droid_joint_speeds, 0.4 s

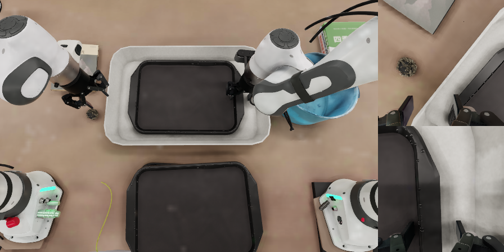R joints 24 22 16 -139 -2 163 41, 369 -182 16, -1 10 -100, 1 -100 -10, 66. L joints -59 -12 30 -163 -6 155 -63, 308 317 114, -3 -16 -99, 65 -76 10, 62. Camera 1 3 860, 28 1 -96, 2 -100 0

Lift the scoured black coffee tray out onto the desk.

[0.31, -0.07, -0.28, -0.12, -0.25, 0.24, 0.30, 0.26, -0.10, 0.24, -0.14, 0.24, 0.22, 0.06, 0.25, 0.29]
